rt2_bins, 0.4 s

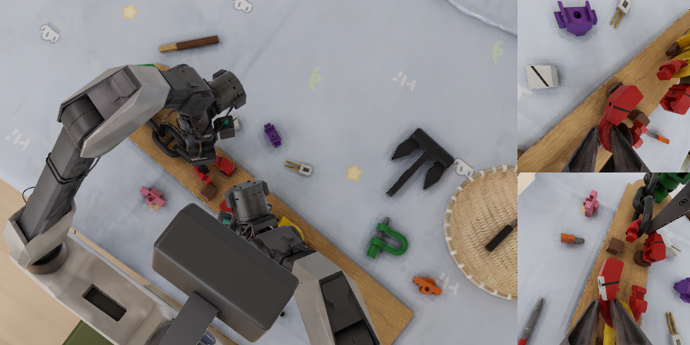R 246 55 59, 14 32 -93, 94 26 23, 15. L 306 195 53, -19 -19 -96, -67 -69 27, 15. Camera 167 -38 1190, 15 11 -98, 58 -82 0

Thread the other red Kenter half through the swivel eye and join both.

0 127 138 125 129 128 128 255 128 128 128 128 128 128 255
